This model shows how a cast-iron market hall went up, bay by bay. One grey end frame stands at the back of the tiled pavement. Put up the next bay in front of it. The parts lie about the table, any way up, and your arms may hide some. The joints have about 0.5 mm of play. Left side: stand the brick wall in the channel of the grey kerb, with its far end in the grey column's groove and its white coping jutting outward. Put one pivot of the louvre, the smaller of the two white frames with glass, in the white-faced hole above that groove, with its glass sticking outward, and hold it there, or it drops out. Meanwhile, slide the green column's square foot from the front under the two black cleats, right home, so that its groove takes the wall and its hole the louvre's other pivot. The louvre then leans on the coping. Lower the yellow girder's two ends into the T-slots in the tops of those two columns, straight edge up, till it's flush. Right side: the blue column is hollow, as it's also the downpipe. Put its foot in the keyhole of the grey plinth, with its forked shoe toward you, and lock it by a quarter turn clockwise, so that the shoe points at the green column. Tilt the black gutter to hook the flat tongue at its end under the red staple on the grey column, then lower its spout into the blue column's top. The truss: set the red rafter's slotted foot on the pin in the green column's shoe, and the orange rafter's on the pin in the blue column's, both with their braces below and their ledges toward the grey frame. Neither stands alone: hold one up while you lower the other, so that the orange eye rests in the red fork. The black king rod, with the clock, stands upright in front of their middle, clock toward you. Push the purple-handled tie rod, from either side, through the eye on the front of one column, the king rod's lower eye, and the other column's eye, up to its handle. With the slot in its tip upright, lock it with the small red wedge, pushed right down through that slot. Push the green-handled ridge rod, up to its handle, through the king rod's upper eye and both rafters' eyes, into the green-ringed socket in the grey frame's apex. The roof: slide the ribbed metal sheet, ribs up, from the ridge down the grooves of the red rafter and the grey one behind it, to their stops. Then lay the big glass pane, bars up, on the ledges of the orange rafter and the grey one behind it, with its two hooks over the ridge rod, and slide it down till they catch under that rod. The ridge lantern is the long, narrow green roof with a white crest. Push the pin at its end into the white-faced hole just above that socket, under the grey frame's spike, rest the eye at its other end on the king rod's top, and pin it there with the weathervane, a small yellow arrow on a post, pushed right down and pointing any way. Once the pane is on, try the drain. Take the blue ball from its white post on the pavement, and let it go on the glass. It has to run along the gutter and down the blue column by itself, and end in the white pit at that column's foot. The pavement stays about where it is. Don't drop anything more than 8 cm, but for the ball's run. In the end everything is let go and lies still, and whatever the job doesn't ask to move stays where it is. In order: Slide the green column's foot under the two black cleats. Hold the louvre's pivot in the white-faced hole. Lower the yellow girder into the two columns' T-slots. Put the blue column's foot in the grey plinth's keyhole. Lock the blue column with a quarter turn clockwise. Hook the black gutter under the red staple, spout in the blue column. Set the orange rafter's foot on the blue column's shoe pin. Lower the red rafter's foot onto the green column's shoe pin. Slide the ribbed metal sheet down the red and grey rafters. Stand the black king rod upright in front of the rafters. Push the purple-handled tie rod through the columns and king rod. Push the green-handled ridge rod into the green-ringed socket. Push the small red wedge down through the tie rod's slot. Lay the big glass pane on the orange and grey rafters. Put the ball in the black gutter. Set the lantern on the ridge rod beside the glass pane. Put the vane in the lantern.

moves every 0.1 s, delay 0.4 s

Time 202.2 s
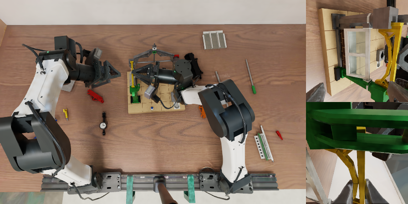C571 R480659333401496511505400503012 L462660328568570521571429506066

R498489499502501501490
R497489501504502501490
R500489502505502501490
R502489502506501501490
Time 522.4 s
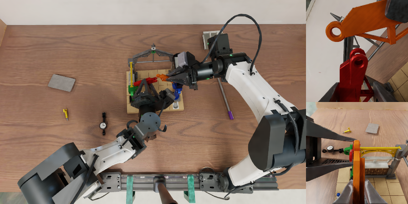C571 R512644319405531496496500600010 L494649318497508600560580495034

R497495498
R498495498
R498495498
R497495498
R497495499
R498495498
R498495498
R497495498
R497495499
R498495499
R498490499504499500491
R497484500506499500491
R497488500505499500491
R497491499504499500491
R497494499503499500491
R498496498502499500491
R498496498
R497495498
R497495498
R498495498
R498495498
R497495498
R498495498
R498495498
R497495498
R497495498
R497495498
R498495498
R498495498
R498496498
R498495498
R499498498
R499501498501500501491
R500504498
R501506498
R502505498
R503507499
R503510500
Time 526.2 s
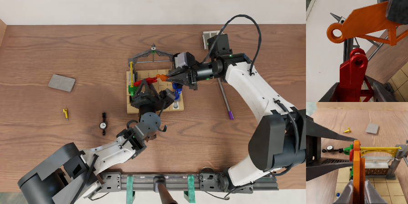C571 R511645319405531496496498600010 L494649318497508600560580495034

R503509501
R503507501
R503506501
R502505502
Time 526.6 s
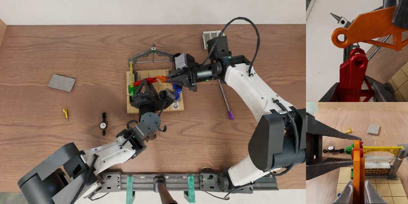C571 R512646319405530496496500600010 L494649318497508600560580495034

R502505502
R502505502
R502505502
R502505502
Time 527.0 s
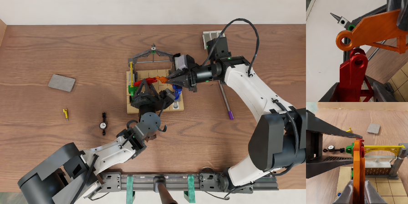C571 R512647318405530496495499600010 L494649318497508600560580495034

R502505502
R502505501
R501504501
R501504501
R501504501
R501504501
R501504501
R501504501
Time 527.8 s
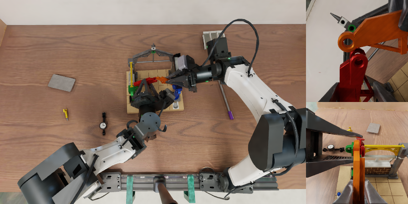C571 R512647318405530496495498600010 L494649318497508600560580495034

R501503501
R501503501
R501502501
R501502501
R501502501
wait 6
R500501501498501499491 L501500499
R501502501497501498491 L502500498
R501502501497501498491 L502500498
R501502502498501498491 L502500498
R501501503 L502500498
R501501503 L502500498
R501501502 L502500498
R501501502 L502500498
R501501502 L502500498
R500501502 L502500498
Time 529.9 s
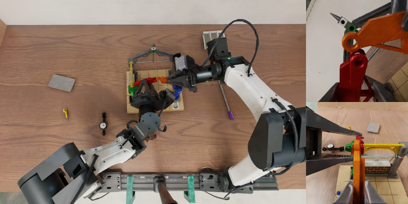C571 R512648319405531496495499600010 L494649318497508600560580495034

R500501502 L502500498
R501501502 L502500498
R501501502 L502500498
R501501502 L502500498
R500501502 L502500498
R500501503 L502500498
R500501502 L502500498
R499503501499501494491 L502500498
R497505499499500490491 L502500498
R496505500500500490491 L502500498
R498505501501500492491 L502500498
R498504501502500494491 L502500498
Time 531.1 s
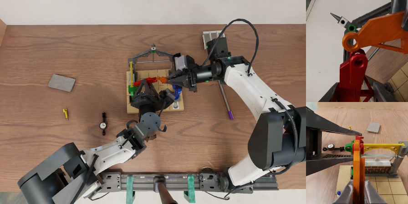C571 R512648319405531496495500600010 L494649318497508600560580495034

R498503501502500496491 L502500498
R498503501502500496491 L502500498
R498503500501500496491 L502500498
R498503500501500496491 L502500498
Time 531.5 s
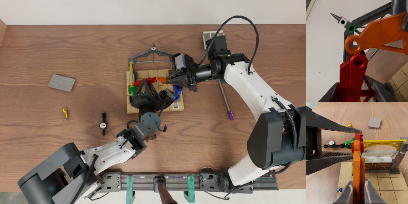C571 R512648319407535495496502600010 L494649318497508600560580495034

R498503501502500496491 L502500498
R498503500501500496491 L502500498
R498503500501500496491 L502500498
R498503501502500496491 L502500498
R498503501502500496491 L502500498
R498503500501500496491 L502500498
R498503500501500496491 L502500498
R498503500502500496491 L502500498
R498503500502500496491 L502500498
R500501501501500496491 L502500498
R502500501501501496491 L502500498
R503500501499501496491 L502500498
R503502500497502495491 L502500498
R500501498498501496491 L502500498
R498500497500500497491 L502500498
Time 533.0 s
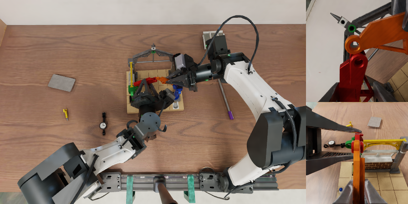C571 R512648319407536495496502600010 L494649318497508600560580495034

R498500499502500497491 L502500498
R498499501505499498491 L502500498
R500500502506500497491 L502500498
R502502503505500496491 L502500498
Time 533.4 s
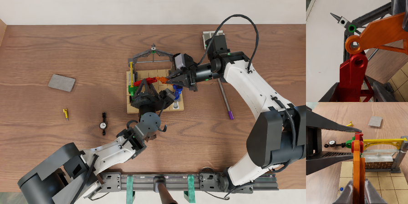C571 R512648319407536495495503600010 L494649318497508600560580495034

R502504500502501496491 L502500498
R501504498500501496491 L502500498
R498503497499501496491 L502500498
R497502496498501497491 L502500498
R497502498499501497491 L502500498
R498501501500501497491 L502500498
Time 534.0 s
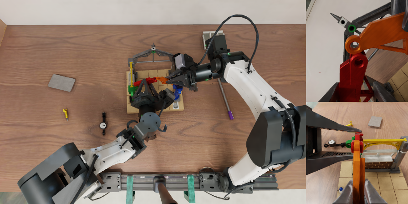C571 R512648319407536495495502600010 L494649318497508600560580495034

R500503502502501497491 L502500498
R501504502503501496491 L502500498
R501505500502501496491 L502500498
R500506498502500496491 L502500498
R499505497501500496491 L502500498
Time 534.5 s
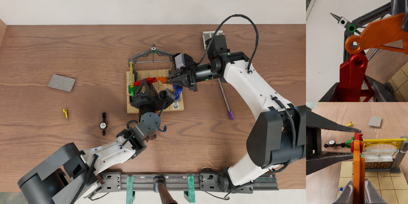C571 R512648319407536495495503600010 L494649318497508600560580495034

R497504496501499497491 L502500498
R497503498502500497491 L502500498
R497503500 L502500498
R498504501501501497491 L502500498
R500505502500502496491 L502500498
R499505500500501497491 L502500498
R499505499501501497491 L502500498
R498505499501501497491 L502500498
R499505499500501497491 L502500498
R499505498500501496491 L502500498
R499505498500501496491 L502500498
R499505499500501496491 L502500498
R499505499500501496491 L503500498
R499505499500501496491 L502500498
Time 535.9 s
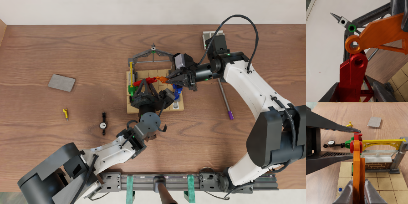C571 R512648319407536495495503600010 L494649318497508600560580496034

R499504499500501496491 L502500498
R499504499500501496491 L502500498
R499505499500501496491 L502500498
R499505499500501496491 L502500498
R499504499500501496491 L502500498
R499504499501501496491 L503500498
R500501500501501496491 L502500498
R500497502501501496491 L502500498
R501498502498502495491 L503500498
R502499502497503495491 L503500498
R499498501498502497491 L502500498
R497497500499501498491 L502500498
R497496503503500499491 L502500498
R496496505506499499491 L502500498
R498497505507500498491 L502500498
R500499506507500498491 L502500498
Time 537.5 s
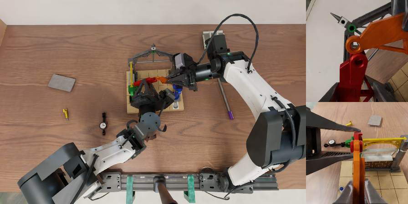C571 R512648319407537495496504600010 L494649318497508600560580496034

R501500503503500497491 L502500498
R501501500500501497491 L503500498
R499500500498501498491 L503500498
R497498500498501498491 L503500498
R497498502499501499491 L503500498
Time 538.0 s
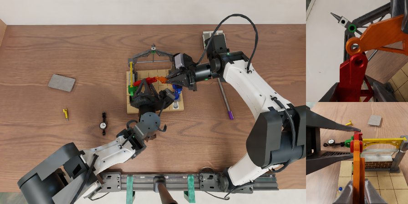C571 R512648319407537495496503600010 L494649318497508600560580496034

R496497505501501499491 L503500498
R498499505502501498491 L503500498
R500500506504501498491 L503500498
R500501503503501497491 L503500498
R500503501503500497491 L503500498
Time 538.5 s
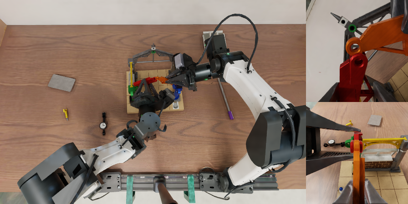C571 R511648319407537495496504600010 L494649318497508600560580496034

R498502500502499498491 L503500498
R496501499502499498491 L503500498
R495500501503500499491 L503500498
R495499504 L503500498
R498500504501502498491 L503500497
R500501505499503498491 L503500497
R499501503500502498491 L503500497
R499501501501501498491 L503500497
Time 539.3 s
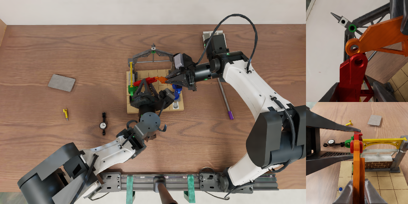C571 R511648319407537495495502600010 L494649319497508600560580496034

R499501501 L503500497
R499501502 L503500497
R499501502 L503500497
R499501502 L503500497
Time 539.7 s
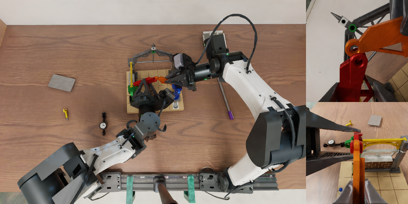C571 R511648319407537495496503600010 L494649319497508600560580496034

R499501502 L503500497
R499501502 L503500497
R499501502 L503500497
R499501502 L503500497
R499501502 L503500497
R499501502 L503500497
R499501501 L503500497
R499501501 L503500497
R499501501 L503500497
R500503500502501495491 L503500497
R501504500502501492491 L503500497
R500505500502501488491 L503500497
R499506500502500486491 L503500497
R499506501503500488491 L503500497
R500504502504500492491 L503500497
R501504502503500494491 L503500497
R501504501502500495491 L503500497
R501503501503500495491 L503500498
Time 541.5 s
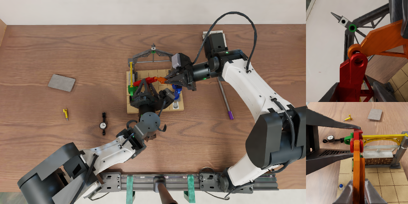C571 R511649319411545495496504600010 L494649319497508600560580496034

R501503501503500495491 L502500498
R501504501502500495491
R501504501502500495491
R501503501503500495491
R501503501503500495491
R501503501502500495491
R501504501502500495491
R501503501503500495491
R501503501502500495491
R501504501502500495491
R500502501502500497491
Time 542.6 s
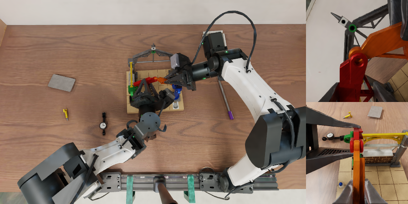C571 R511649319411545495496503600010 L494649318497508600560580496034

R500501500501500499491
R500502499500500499520 L500499500501501500520
R500502499500500498520 L500499500501500500520
R499501499500500499515 L500500500500500500517
R498496497 L504488503503500498500
R497494496499499503500 L504487504503500498500
R496494496499499503500 L503487504503501498500
R496494496499499503500 L504487504503501498500
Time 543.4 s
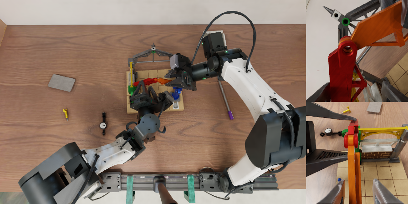C571 R512651320413550497498502600029 L493652317496510599558581494053

R496494496499499503500 L504487504503501498500
R496494496499499503500 L504487504503501498500
R496494496499499503500 L504487504503501498500
R496494496499499503500 L504487504503501498500
R497494496500498503500 L504487504503501498500
R497495496500498503500 L504487504503501498500
R497495497500498503500 L504488503503501498500
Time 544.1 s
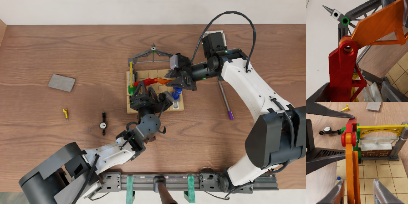C571 R512651320413550497498503600029 L493652317496510599558581494053

R497495497500498503500 L504488503503500498500
R497495497500498503500 L503490502502500498500
R497495497500498503500 L503492502
R497495497500498503500 L502492502
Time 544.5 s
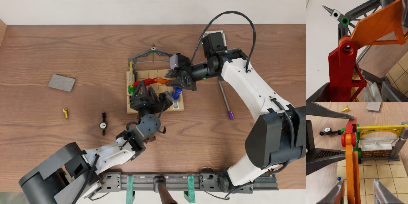C571 R512651320413550497498503600029 L493652317496510599558581494053

R497495497 L502493502
R498496498 L502493501
R498497499 L502493501
R499498499 L501493502
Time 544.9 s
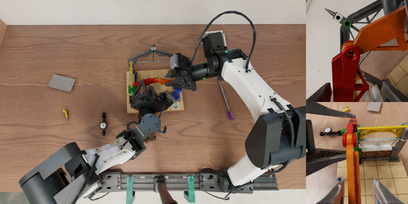C571 R511651320413549496498504600029 L494651318496509599558581494053

R499498500 L501493502
R499498500 L502493501
L502493501
L502493502
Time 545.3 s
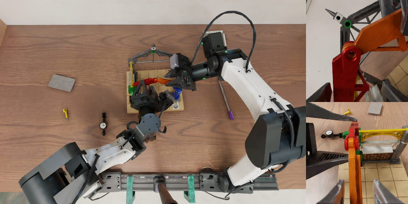C571 R511650319412547496497504600029 L494651318496509600558581495053

L501493502
L502493502
L502493501
L502493501
L501493502
R504497502 L501493497
R508495502 L502492492
R515490505502501501500 L501491482502500497500
R520486506503501502500 L499490474502499497500
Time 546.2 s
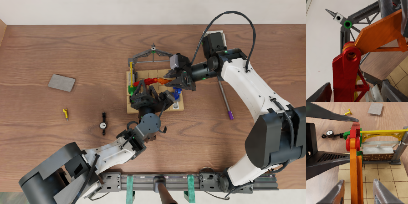C571 R511650319412547495496503600029 L494651318496509600558581495053

R526482509504502502500 L496493469500497497500
R527480510505501502500 L493496469499496498500
R526477510506501502500 L499487479499495494534
R525474510506500502500 L505479490498494492534
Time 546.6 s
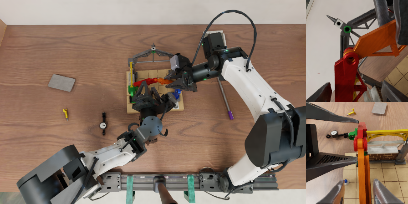C571 R513648317412547492495507600029 L497649313500508600559580494053

R520478509506500502500 L512466499498494489516
R516484509507500501500 L517451504500494483500
R510492507506501501500 L510458503502495483500
R508496506504501500500 L506458502502495484500
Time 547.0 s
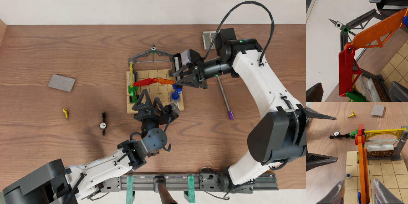C571 R520641318412546492496509600029 L498649306499514599555583489086

R507498505503502500500 L504457500499495487500
R507498505502502500500 L504460500501496487500
R507498505 L502453498502496483500
R507498505 L498453496500495486500
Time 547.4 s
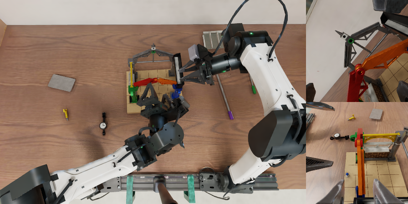C571 R523638319411545493495504600029 L504639307497517598561578488086

R507498505 L497458496501495487500
R507498505 L494453495502495484500
R507498505 L489453492501495487500
R507498505 L490456493502495487500
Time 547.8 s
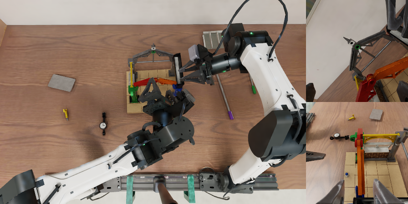C571 R523638319411545493494504600029 L505629307495523597564576486086

R507498505 L485457497502493483500
R505498505 L478462501500492483500
R502498503 L475474512499489478500
R501499502 L473485522498488473500
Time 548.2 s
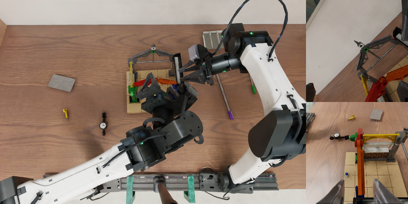C571 R523638319411545494495504600029 L505618305495525597570570486086

L472497526497488472500
L474502526496489472500
L476503524496489472500
L476503523496489471500
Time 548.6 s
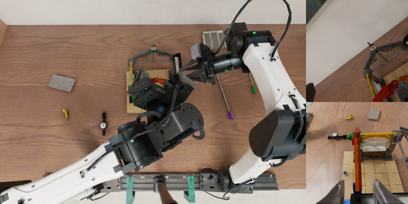C571 R524637320411545495496503600029 L498611308489529595580559492086

L477505522496489472500
L477506522496489472500
L477507520496488473500
L477507519496488473500
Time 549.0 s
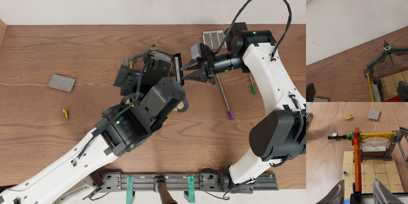C571 R524637320411545495496503600029 L487613316484537592593537502086

L477507518497488474500
L476506517498487474500
L476506515498487474500
L476505514498486474500
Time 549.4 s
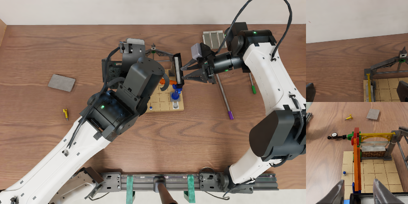C571 R524637320411545495496503600029 L478615322481546587598514514086

L475506513498486475500
L474507514498486476500
L474513517497486482500
L474518521496486487500
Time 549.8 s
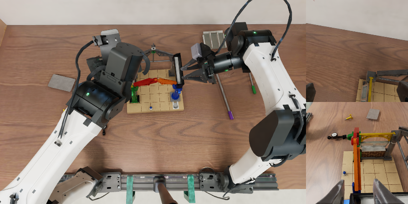C571 R524637320411545495496503600029 L468618327479553582595492529086

L476520521496488492500
L474522520495488494500
L472521519495488496500
L470521520495488497500
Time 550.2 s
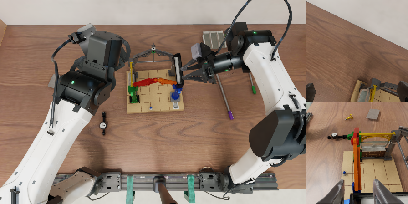C571 R524637320411545495496503600029 L458622332477560577586476545086

L477515515497491498500
L476516513497491498500
L473517513497490498500
L466522516496488498500
